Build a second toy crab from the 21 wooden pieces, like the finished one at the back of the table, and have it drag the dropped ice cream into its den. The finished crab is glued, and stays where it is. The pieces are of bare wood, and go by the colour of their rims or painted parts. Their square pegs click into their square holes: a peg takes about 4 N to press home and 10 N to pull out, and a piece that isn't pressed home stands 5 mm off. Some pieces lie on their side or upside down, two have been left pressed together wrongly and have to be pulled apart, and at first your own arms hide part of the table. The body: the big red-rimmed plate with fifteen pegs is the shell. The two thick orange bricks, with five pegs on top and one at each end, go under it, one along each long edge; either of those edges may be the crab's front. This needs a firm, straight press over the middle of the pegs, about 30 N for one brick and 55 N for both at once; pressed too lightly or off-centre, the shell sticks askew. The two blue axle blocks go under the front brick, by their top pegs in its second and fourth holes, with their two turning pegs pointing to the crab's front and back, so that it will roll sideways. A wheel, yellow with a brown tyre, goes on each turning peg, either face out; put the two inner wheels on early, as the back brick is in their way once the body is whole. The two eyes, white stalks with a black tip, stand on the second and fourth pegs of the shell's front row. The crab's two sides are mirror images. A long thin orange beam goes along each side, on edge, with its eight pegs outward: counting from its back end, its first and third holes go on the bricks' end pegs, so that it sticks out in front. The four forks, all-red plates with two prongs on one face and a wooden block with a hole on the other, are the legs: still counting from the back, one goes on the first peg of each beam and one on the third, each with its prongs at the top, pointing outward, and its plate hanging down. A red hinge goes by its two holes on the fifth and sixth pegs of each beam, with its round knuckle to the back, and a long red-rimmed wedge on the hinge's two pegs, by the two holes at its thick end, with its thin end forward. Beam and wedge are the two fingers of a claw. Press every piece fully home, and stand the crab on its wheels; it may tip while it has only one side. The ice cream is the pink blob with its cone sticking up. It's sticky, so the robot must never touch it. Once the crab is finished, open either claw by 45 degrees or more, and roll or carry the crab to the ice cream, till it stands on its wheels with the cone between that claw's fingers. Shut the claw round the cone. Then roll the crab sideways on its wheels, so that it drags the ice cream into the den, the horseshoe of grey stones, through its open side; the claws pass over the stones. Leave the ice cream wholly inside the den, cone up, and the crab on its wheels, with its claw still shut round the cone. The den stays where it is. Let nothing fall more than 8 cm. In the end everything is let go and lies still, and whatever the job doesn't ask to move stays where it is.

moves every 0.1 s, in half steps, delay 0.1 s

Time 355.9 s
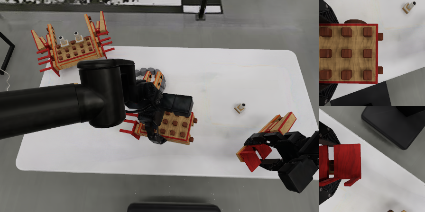C567 R574654276464593512446469578066e649556214 L510658297539592489472501404095e422563262

R509478507509488507490 L550498486496500487490
R507470505513482508490 L562496486494498485490
R513466510515484510490 L575494479494500481490
R507474511511490507490 L552496486496500485490
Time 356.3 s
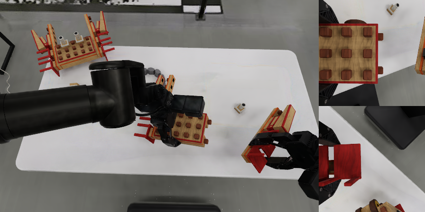C567 R576649276457589514440461569066e651559207 L523657295548587487473501404095e425567264

R509474511511490505490 L550498484496500487490e517508508
R507468509513484508490 L563496484494500483490e525512511
R511464511515484510490 L573494477492502481490
R509474511513488506490 L546500488496500487490
